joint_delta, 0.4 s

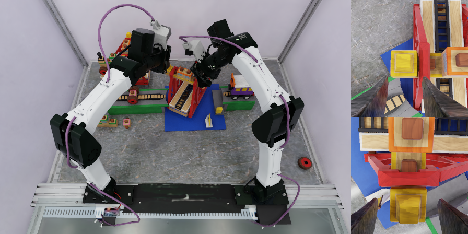R joints 23 119 128 -71 -21 -34, 411 -81 231, 26 51 -82, 89 -46 0, 56. L joints -27 101 101 -28 0 0, 458 71 281, 77 -40 -49, -46 -89 0, 31. Camera -110 4 850, 49 3 -87, 1 -100 -3

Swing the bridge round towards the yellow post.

R489507568434495489501 L500500500500500500499
